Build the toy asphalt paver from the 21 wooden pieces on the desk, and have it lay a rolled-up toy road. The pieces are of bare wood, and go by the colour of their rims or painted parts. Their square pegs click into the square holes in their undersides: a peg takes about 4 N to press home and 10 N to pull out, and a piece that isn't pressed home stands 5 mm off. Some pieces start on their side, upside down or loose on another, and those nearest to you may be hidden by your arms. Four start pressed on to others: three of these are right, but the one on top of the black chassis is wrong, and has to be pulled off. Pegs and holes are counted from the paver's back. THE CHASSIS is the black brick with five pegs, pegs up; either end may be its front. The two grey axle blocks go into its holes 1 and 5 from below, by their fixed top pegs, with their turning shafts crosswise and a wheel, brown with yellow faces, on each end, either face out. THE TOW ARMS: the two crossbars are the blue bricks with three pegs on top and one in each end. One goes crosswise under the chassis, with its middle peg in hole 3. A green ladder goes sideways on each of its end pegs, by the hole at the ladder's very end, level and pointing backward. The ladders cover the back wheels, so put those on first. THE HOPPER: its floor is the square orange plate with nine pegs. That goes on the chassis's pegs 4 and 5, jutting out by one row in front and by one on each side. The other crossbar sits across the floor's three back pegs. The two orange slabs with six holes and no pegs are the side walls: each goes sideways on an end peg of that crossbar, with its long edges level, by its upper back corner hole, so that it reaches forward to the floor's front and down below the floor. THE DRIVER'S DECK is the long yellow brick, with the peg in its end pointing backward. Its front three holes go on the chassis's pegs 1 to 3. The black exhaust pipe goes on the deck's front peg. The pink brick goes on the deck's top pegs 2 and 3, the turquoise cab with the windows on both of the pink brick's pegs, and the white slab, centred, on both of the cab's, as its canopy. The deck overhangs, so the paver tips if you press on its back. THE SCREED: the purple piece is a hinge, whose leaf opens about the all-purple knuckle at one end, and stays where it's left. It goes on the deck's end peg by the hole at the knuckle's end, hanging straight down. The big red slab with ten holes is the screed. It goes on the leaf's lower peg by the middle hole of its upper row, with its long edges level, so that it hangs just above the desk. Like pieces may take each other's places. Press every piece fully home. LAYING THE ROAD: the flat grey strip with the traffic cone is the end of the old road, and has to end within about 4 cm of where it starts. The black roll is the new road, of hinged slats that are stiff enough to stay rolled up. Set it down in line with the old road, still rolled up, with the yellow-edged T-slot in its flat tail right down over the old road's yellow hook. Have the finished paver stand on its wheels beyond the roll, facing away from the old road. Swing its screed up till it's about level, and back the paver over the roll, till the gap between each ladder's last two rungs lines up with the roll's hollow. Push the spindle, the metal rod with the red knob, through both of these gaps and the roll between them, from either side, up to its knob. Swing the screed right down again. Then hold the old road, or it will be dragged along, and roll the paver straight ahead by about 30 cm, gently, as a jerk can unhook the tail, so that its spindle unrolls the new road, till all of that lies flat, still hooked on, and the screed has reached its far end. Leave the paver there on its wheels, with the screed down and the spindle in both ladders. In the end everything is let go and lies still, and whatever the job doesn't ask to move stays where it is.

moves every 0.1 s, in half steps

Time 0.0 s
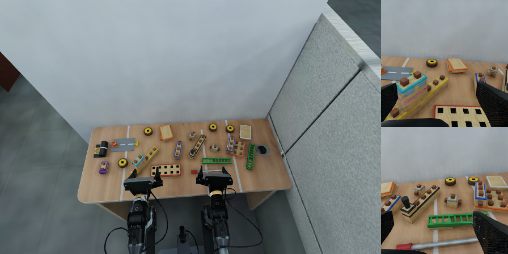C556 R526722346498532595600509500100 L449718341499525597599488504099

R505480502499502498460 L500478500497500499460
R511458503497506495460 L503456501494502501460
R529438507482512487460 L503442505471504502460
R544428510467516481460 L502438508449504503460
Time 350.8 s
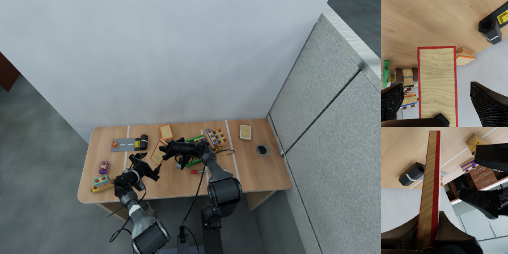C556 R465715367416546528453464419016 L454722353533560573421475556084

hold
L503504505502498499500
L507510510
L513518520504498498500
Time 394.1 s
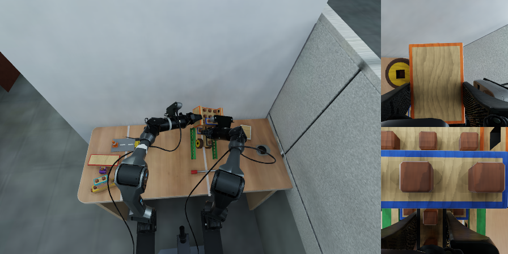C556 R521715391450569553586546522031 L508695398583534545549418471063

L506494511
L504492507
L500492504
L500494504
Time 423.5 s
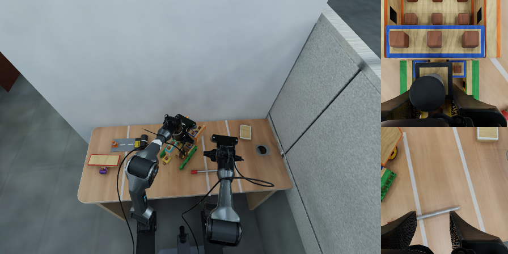C556 R536717357506592539599500484042 L490731389516596521584498446031

L500508500
L500508500
L500508500
L500508500
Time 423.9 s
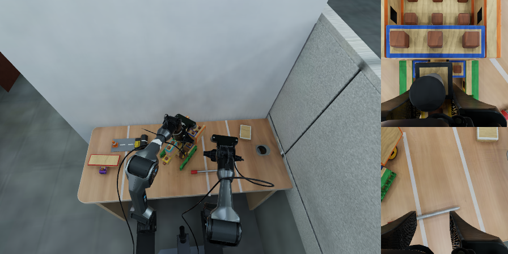C556 R536717357506592539599500484042 L490731389517596521584497446031

L499508498
L499508498
L499508498
L502494495500500504490
L502480492502500508490
L506480490507500512490
L509482491511500517490
L507482496511500512490
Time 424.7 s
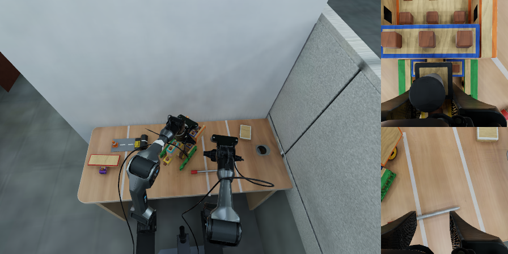C556 R536717357506592539599500484042 L491731387511597521584502446031

L502482499508500507490
L498482501506500503490
L496482502505500502490
L498482501
L498482501505500502490
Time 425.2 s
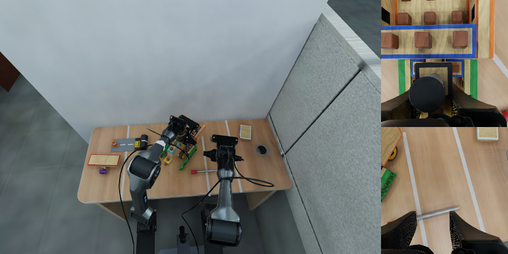C556 R536717357506592539599500484042 L491731387509597522584504446031

L498482501
L498484501
L500486500
L501490502
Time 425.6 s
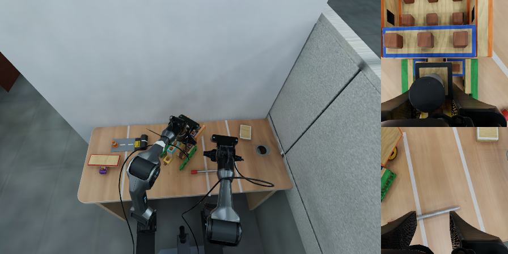C556 R536717357506592539599500484042 L491729387508597524584506446031

L501494502
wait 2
L501504502504502498490
L501512502
L500518500
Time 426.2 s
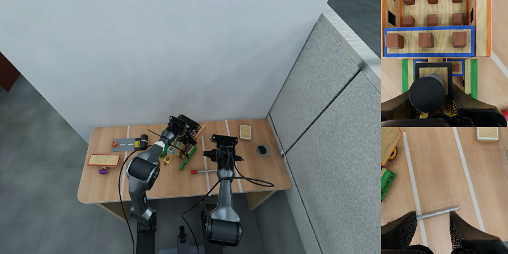C556 R536717357506592539599500484042 L491729387509597525584506446031

L499524498499502498490
L497520499
L498514501
L498510505
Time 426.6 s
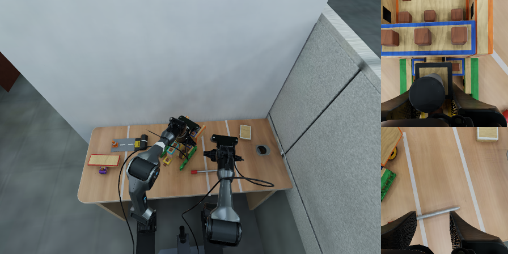C556 R536717357506592539599500484042 L491731387509597525584506445031

L498510508
L497510511
L498508513
L499508514
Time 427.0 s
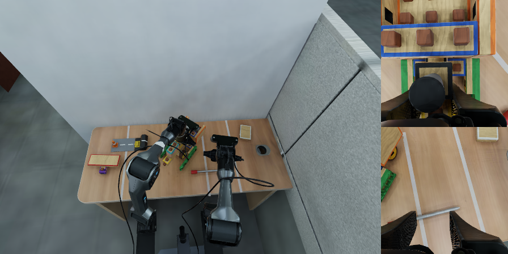C556 R536717357506592539599500484042 L490731388509596525583507445031

L500508516
L500510516
L499510514
L499510510497500495490
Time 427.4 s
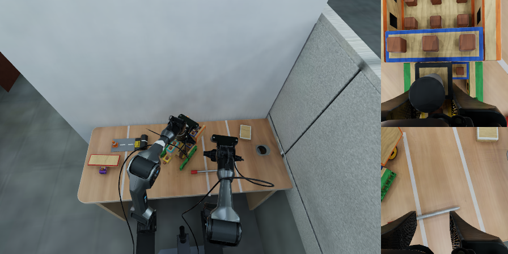C556 R536717357506592539599500484042 L490731389509596525583507445031

L499510507493500490490
L501512502491500487490
L502512499490500485490
L504512498492500489490
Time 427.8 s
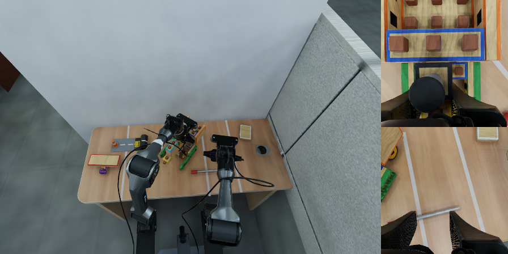C556 R536717357506592539599500484042 L490731390514596523584501445031

L504512498493500492490
L502512499495500496490
L500512500
L500512500
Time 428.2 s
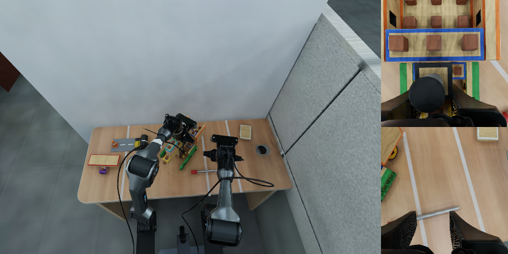C556 R536717357506592539599500484042 L490731390517596521583498445031

L500512500
L502510499
L502508499
L500504500
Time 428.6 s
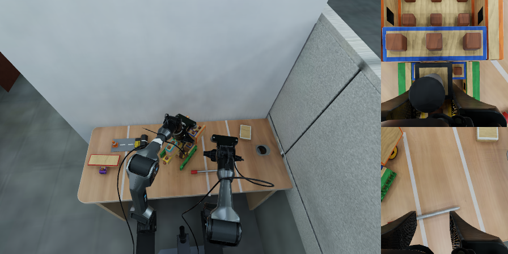C556 R536717357506592539599500484042 L490732390517596520583497445031

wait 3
L495522491495500503490
L491544484489500506490
L487560473484500509490
L482574462478500510490
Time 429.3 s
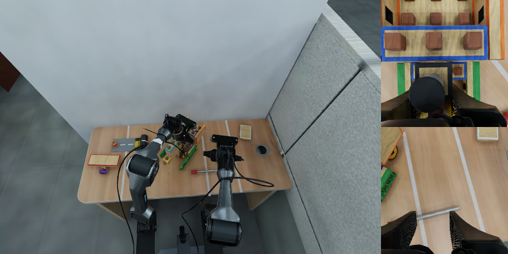C556 R536717357506592539599500484042 L490733390518596520583497445031

L476588452473500513490
L472602440467502515490
L474596444467502515490
L475588445469500514490
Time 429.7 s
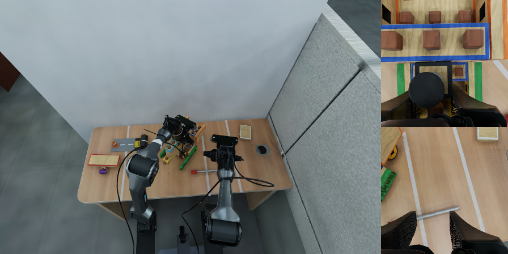C556 R536717357506592539599500484042 L490734390518596522583497445031

L476586447468500513490
L476586447468500513490
L484562463476500511490
L493536479485500506490
L499512494493500504490
L505490504500498500490
L502494504
hold
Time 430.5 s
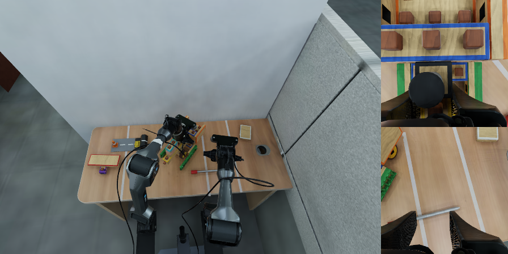C556 R536717357506592539599500484042 L490734390518596521583497445031

hold
hold
L500498496
hold
hold
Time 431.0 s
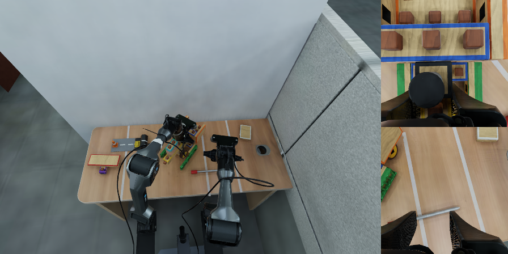C556 R536717357506592539599500484042 L490734390518596521584497446031

hold
hold
hold
hold
hold
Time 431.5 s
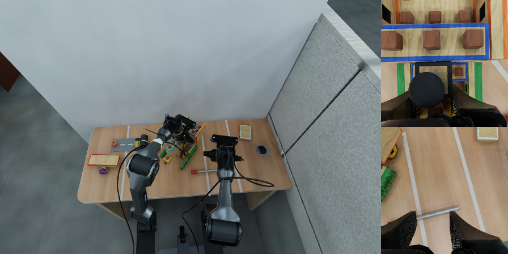C556 R536717357506592539599500484042 L490733390517596521584496446031

R516508516498500501540 L499500498500502500514
R531516531497500499540 L500500500500502500512
R558528560496500500540 L500500500500502500510
R576534586496498500523 L500498504
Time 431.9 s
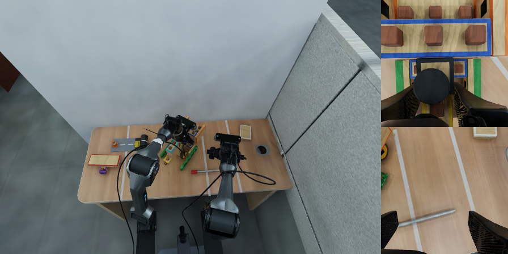C556 R542721361506593535598501482093 L490734389517597518584496446042

R589538602497498499510 L498476501
R593540604497498499500 L494454497
R595540603497500499500 L489410492513498495500
R594540602497500499500 L484380488523496492500
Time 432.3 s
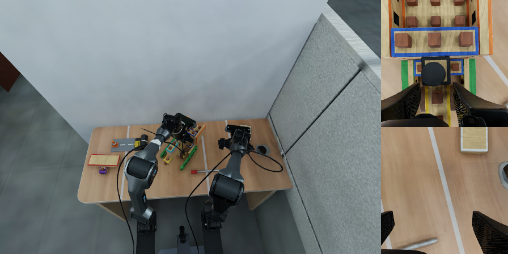C556 R556729377505595531598501482098 L490725388518596522584497446042

R594542602496500500500 L477364487536490487500
R594542602496500500500 L470362487544486485500
R593544600495500498500 L434408467533470489500
R591544596493500499500 L404452452519456494500
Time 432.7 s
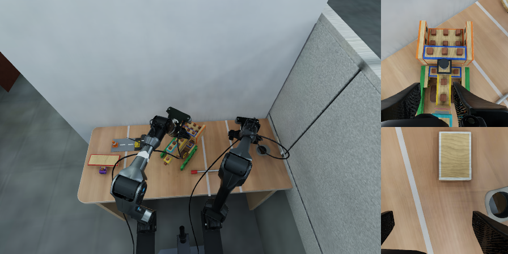C556 R572737393505596528598501481098 L484704383522587543588500453042

R576538577494498501500 L382490439505448497500
R562530560494498501500 L373504435499444498500
R535516531 L374506432499444498500
R517506514 L374508427497444499500
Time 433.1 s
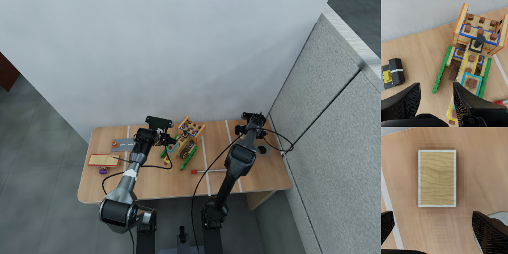C556 R581742402504597525598501480098 L466702374512586549598499478042

R505500504 L373510426496446500500
R504498503 L372510424496446500500
R504500503 L374510423496446500500
L376510422496446500500
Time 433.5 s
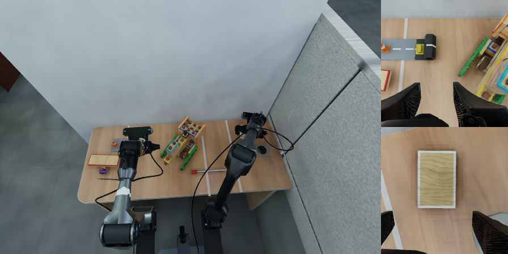C556 R581742403504597525598501481098 L446702362497587550600499509042

L391538429490452499500
L408566439485460497500
L441582459484474495500
L467580477486486496500
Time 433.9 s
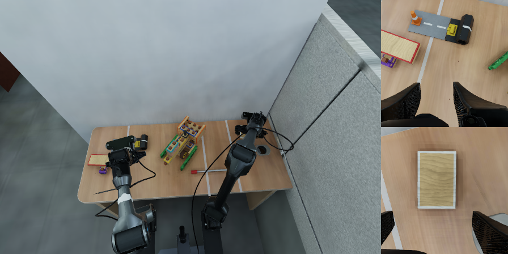C556 R581742403504597525598501481098 L429709350485590541594500534042

L486552496494494497500
L493530504
L497514506
L498512505
